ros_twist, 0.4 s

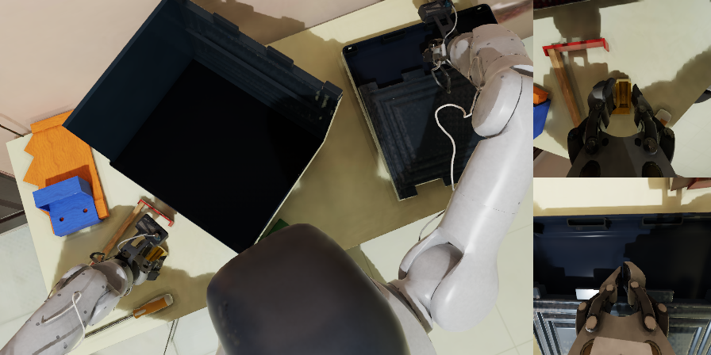R 420 -631 69, 45 -9 -89, -21 -98 0, 1. L 326 205 42, 13 -42 -90, -94 -33 2, 27. Camera 169 -7 1166, 16 -10 -98, -51 -86 0

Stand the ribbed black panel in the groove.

right_twist: {linear: {x: -0.128, y: 0.049, z: 0.104}, angular: {x: 0.39, y: -0.09, z: -0.32}}
right_gripper: {position: 0.042}
left_twist: {linear: {x: 0.000, y: 0.000, z: 0.000}, angular: {x: 0.00, y: 0.00, z: 0.00}}
left_gripper: {position: 0.000}
